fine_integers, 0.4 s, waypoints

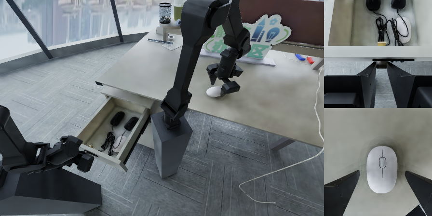R 80 -598 30, -3 -6 -100, -99 12 2, 86. L 57 94 -132, 36 -33 -87, -67 -74 0, 16. Camera -266 -167 471, 58 -23 -78, -36 -93 0
7999,-59807,3032,20487,-22986,443,8592,5658,9366,-13159,26853,-10329,6975,1587

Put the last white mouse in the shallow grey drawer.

7923,-59914,1839,20522,-22981,443,8600,5662,9367,-13159,26856,-10324,6981,0
